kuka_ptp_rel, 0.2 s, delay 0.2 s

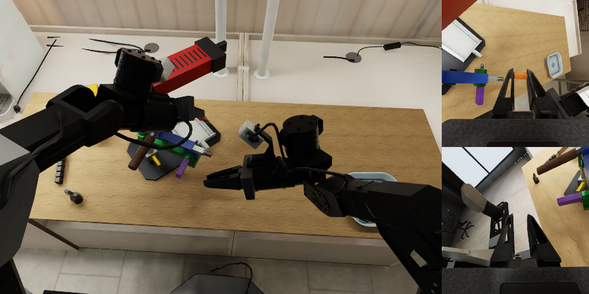R joints 32 118 -58 -30 60 14, 286 30 255, -8 97 -23, 79 -8 -61, 17. L joints -25 115 -92 21 -17 -32, 412 71 298, 52 -54 -66, -20 -83 52, 16. Camera 40 -6 774, 53 4 -85, 7 -100 0

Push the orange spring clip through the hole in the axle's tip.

R: GRIP(17.9)
L: PTP_REL {A1 -0.82, A2 3.42, A3 -5.57, A4 5.20, A5 3.92, A6 3.87}
L: GRIP(0.2)
